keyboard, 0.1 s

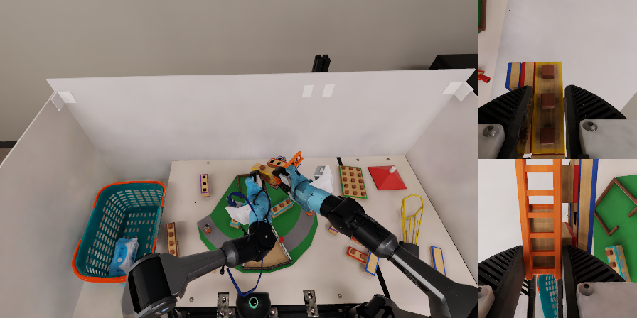R 113 624 426, -51 45 74, 40 88 -26, 31. L 54 654 444, 4 24 97, -38 -89 24, 28. Camera 905, -1 78 63, 100 1 0

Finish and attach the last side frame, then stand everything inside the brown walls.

R> x31 L> x1
